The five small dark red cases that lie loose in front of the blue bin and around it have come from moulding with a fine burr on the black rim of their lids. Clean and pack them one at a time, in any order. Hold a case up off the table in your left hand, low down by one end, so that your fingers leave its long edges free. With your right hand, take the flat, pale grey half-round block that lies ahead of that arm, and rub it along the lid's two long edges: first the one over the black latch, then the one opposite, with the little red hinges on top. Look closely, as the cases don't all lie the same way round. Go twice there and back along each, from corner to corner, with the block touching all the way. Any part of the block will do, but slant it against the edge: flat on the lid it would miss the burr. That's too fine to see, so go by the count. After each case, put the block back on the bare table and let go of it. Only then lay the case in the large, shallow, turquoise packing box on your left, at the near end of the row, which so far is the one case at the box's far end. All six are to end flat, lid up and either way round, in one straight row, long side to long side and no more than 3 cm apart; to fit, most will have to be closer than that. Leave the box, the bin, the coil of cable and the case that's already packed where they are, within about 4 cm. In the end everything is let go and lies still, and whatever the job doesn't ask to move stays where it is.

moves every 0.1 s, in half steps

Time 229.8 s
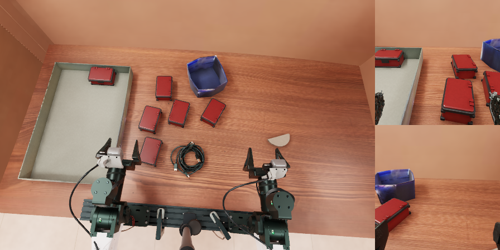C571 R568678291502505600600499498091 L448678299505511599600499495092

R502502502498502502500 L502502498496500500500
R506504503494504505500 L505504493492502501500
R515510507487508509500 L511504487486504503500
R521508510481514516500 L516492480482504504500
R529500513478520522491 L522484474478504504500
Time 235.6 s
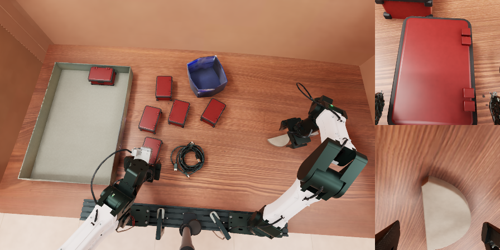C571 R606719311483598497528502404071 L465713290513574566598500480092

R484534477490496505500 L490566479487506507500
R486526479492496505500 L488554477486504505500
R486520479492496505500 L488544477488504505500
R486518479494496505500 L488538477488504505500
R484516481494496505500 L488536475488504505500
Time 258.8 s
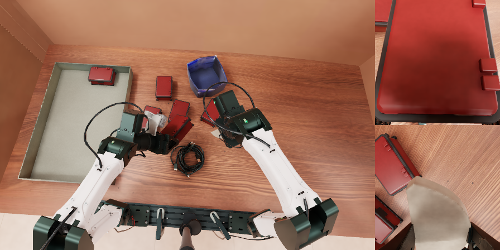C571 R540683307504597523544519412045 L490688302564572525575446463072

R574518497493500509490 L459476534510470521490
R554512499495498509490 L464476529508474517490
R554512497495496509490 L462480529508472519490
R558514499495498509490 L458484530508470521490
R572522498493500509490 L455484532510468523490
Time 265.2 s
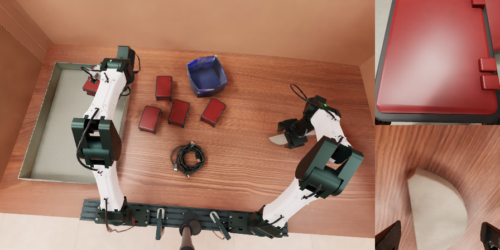C571 R606721310488599493529497404070 L422694354444582511529507595072

R502468502502500502500 L458488542516464501490
R502456502502500504500 L463492533510470501490
R503450506505500506500 L463494535510472501490
R503458508506500503500 L466500527508476501490
R503464506506500503500 L472504521508482503490
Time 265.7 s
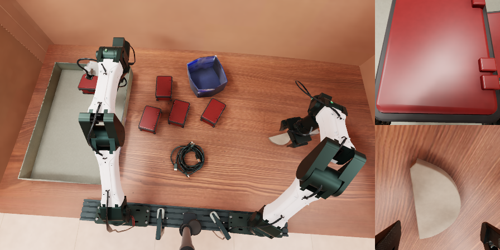C571 R606716310484598492528497404070 L417695359443582503513505599072

R500466504506498501500 L475504516508486503490
R501466506506498501500 L479506512506488503490
R501466506506498501500 L479508510504490504490
R503468506506500501500 L479506508504492504490
R502476504 L480506506502494502490
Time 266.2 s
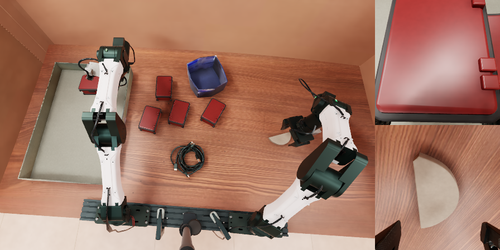C571 R606713310481598492529498404070 L416698361443582501508504600072

R502480504 L482506506504496504490
R500482504 L484504505
R500482504 L484502499
R500484502 L486490499
R500484502 L486488501
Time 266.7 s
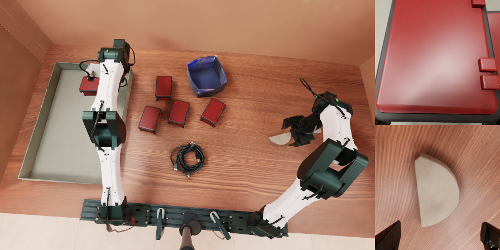C571 R606712310481598493529499404070 L416700361443582500507505600072

R500486502 L486488499
R500486502 L486488501
R500492502 L486486499
R500496500 L490484501
L494484503
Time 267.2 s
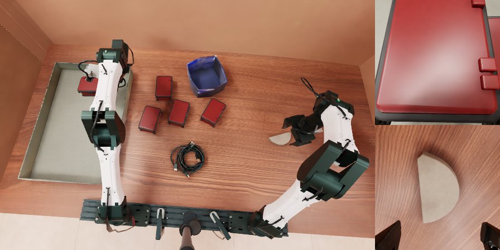C571 R606710310481598494529500404070 L414700361442582500506505600072

L500486502
L500486502
L500488502
L502488502
L500488502
L500494502
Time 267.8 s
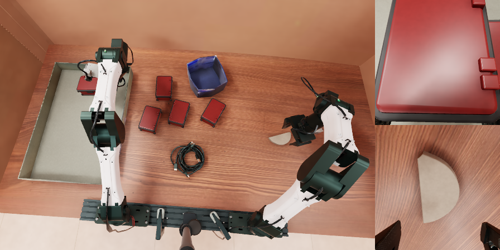C571 R606710310481598494529500404070 L414699361442581501506504600072

hold
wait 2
L500508500
L500518500
L496544496496498504490
L493570493495498507490
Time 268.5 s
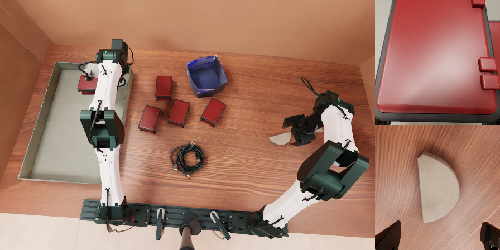C571 R606710310481598494529500404070 L413701363441581504506500600072

L491586493493498509490
L493590491491500507490
L495574494493500507490
L497570494490500505490
L499562494488500503490
